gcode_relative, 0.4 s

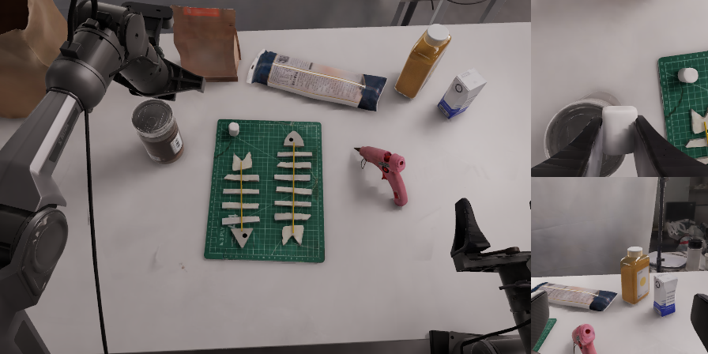R 186 -304 235, 100 1 -4, 0 -100 -8, 100. L 454 164 173, 31 -7 -95, -24 -97 -1, 18. Camera 16 23 744, 42 -3 -91, -7 -100 0

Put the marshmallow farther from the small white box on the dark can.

T2 G91 G1 X-1.4 Y14.3 Z-25.6 A0.0 B0.2 C0.1 S18.0
